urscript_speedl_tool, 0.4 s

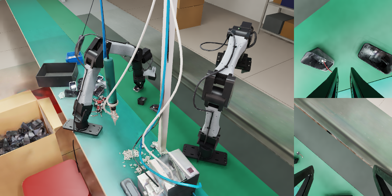R 392 553 941, 15 87 48, 95 1 -31, 98. L -35 804 1168, 12 99 12, 6 12 -99, 22. Camera 882, 0 61 79, 100 0 0

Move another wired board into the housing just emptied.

speedl(in_tool([0.000, 0.000, 0.000, 0.00, 0.00, 0.00]), a=5) # right
rq_move(0) # right
speedl(in_tool([-0.034, -0.079, 0.030, 0.10, 0.14, -0.67]), a=5) # left
rq_move(196) # left
